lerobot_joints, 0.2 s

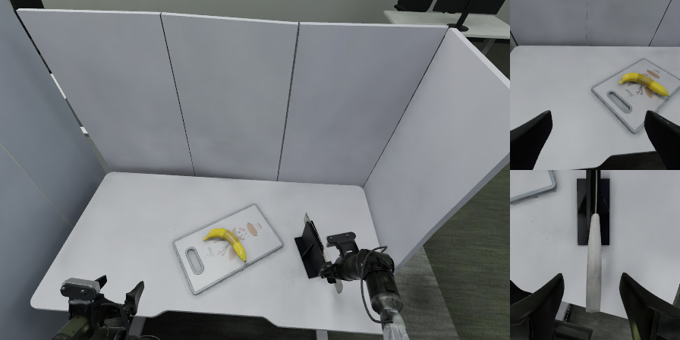R joints -3 64 -43 7 56 -25, 226 -297 169, 30 9 -95, 30 -95 0, 59. L joints 3 -1 -27 -10 61 4, 111 272 241, 86 -11 -50, -8 -99 8, 100. Camera -96 -65 929, 67 4 -74, 8 -100 2
{"right_j1.pos": -3.2, "right_j2.pos": 64.4, "right_j3.pos": -42.6, "right_j4.pos": 6.6, "right_j5.pos": 55.9, "right_j6.pos": -24.6, "right_grip.pos": 59, "left_j1.pos": 3.0, "left_j2.pos": -0.8, "left_j3.pos": -26.8, "left_j4.pos": -10.2, "left_j5.pos": 61.4, "left_j6.pos": 3.7, "left_grip.pos": 100}

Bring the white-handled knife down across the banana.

{"right_j1.pos": -3.4, "right_j2.pos": 64.8, "right_j3.pos": -43.0, "right_j4.pos": 6.9, "right_j5.pos": 55.3, "right_j6.pos": -25.3, "right_grip.pos": 58, "left_j1.pos": 3.0, "left_j2.pos": -0.8, "left_j3.pos": -26.8, "left_j4.pos": -10.2, "left_j5.pos": 61.4, "left_j6.pos": 3.7, "left_grip.pos": 100}
